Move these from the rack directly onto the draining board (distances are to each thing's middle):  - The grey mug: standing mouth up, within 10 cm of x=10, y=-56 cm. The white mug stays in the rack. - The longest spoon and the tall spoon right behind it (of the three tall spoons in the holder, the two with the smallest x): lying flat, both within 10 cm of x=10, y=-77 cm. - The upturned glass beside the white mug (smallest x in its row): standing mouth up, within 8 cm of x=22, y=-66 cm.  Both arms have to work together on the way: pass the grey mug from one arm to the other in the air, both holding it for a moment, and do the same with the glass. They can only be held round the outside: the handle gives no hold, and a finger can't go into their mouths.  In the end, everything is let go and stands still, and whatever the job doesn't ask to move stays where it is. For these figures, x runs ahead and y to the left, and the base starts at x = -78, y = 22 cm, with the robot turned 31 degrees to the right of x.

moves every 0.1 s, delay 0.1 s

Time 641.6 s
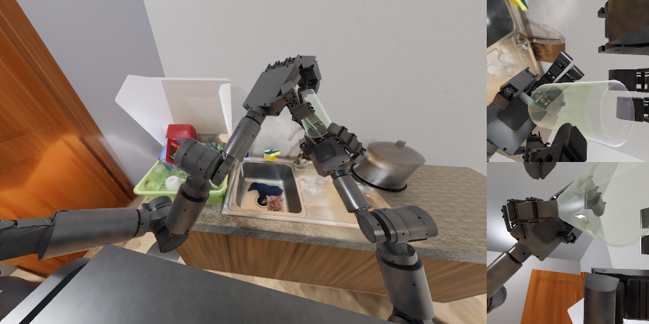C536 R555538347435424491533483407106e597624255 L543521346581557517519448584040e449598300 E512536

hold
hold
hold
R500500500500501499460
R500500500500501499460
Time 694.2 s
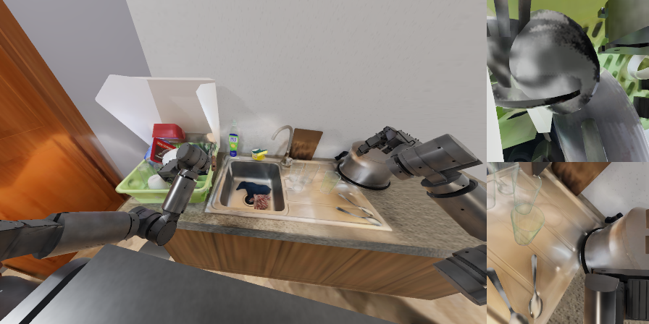C536 R642573377477582552403484482117e641578280 L423622391541588525410543495096e436601310 E512536

L501502500494504499500
L501502500494504499500
L501500500497502500500
L500500501
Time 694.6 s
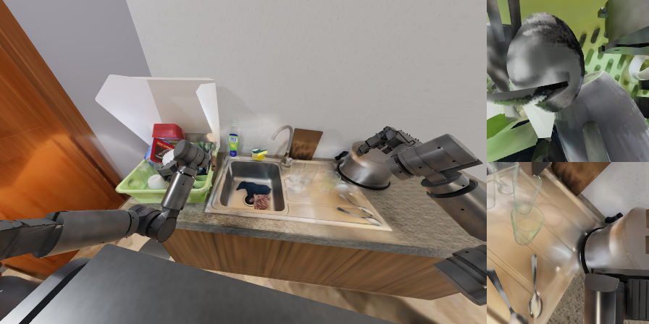C536 R642573377477582552403484482117e641578280 L424623391542590514410543496096e436600311 E512536

hold
hold
hold
L500501499497502500500
L500501499495503500500
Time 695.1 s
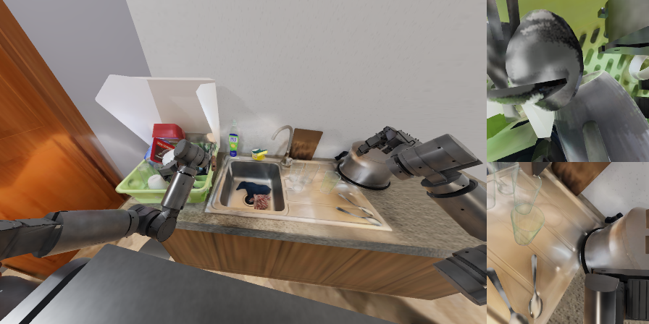C536 R642573377477582552403484482117e641578280 L424623391542590513410543496096e436600312 E512536

L500501499495503500500
L500502499494503500500
L500501500496502500500
hold
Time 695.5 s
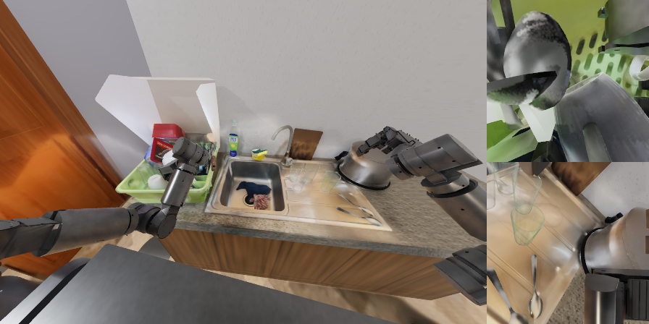C536 R642573377477582552403484482117e641578280 L424623390542590504410543496096e435599313 E512536

hold
hold
hold
L500500500500500500460
L500500500500500500460
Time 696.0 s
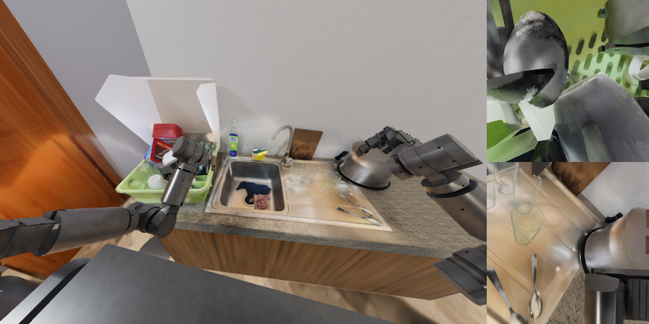C536 R642573377477582552403484482117e641578280 L424623391542590504410543496086e435598313 E512536

L500500500500500500460
L500500500500500500460
L500500500500500500460
hold
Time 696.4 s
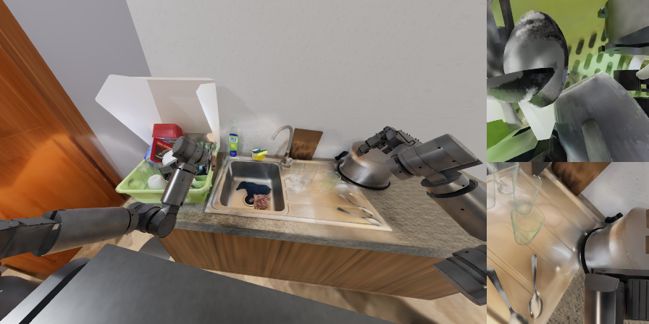C536 R642573377477582552403484482117e641578280 L424623391542590504410543496077e435598313 E512536

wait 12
L498496497499502502490e498501500
L494487492496505504490e495501502
L493485491495506504490e494500502
L497493496498503502490e497500501
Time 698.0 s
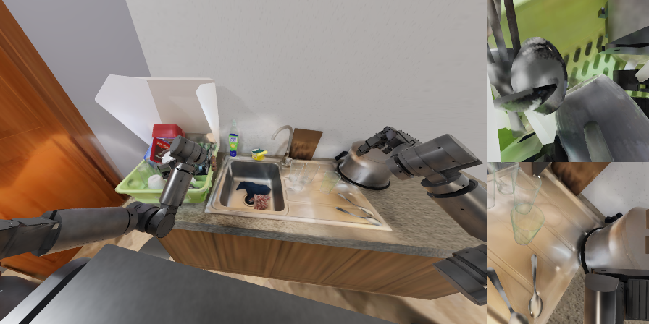C536 R642573377477582552403484482117e641578280 L423620389540592498408540500077e434599314 E512536

L500498499
hold
hold
hold
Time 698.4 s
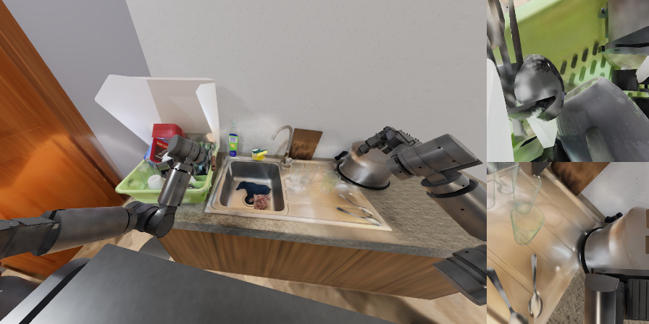C536 R642573377477582552403484482117e641578280 L422619388539592497408539501078e433599314 E512536

L499497499497503503490e499498502
L496491498490511508490e495495506
L493485497485517512490e491493509
L493486499489513510490e493494507
L497493500496505504490e497497503
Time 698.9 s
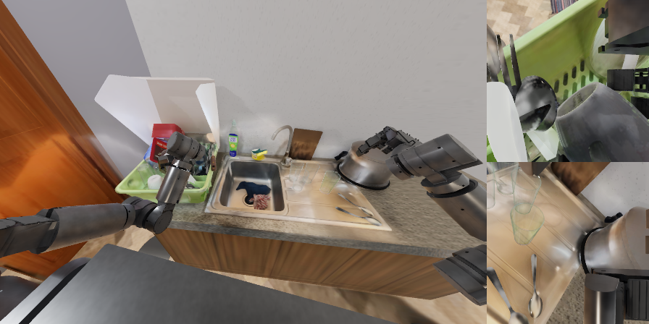C536 R642573377477582552403484482117e641578280 L420615387525594477405528512078e431597316 E512536

hold
hold
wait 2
L500496501499501500490e497497503
L501490503498504500490e491492509
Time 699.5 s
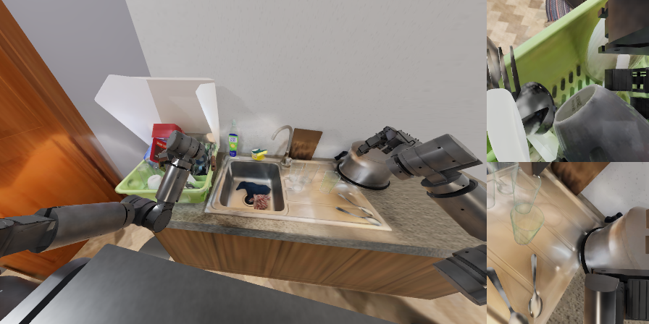C536 R642573377477582552403484482117e641578280 L420613387522594474404526514078e430596317 E512536

L501488503499504500490e489491510
L500494502e494495505
hold
hold
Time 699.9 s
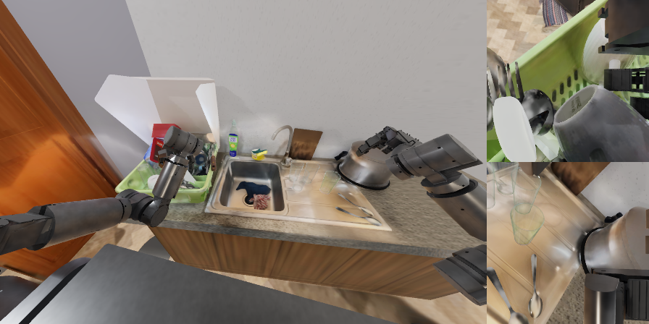C536 R642573377477582552403484482117e641578280 L420610387520593471405526517078e427594320 E512536

hold
hold
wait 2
L500499501498500499490e497496504
L499497501494501497490e489487511
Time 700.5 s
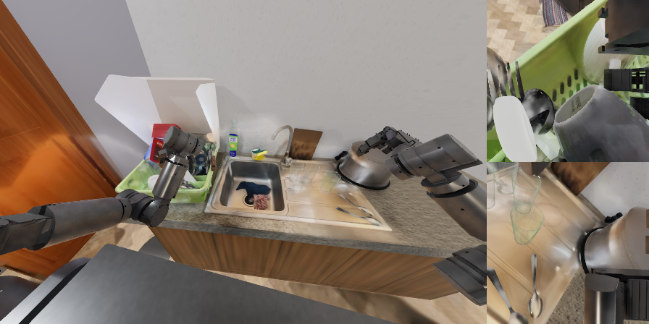C536 R642573377477582552403484482117e641578280 L420610387521593470405526517078e426593321 E512536

L496493499491502495490e480479517
L493491497488502493490e474474519
L492489495489502493490e476474517
L493492495492501495490e483482510
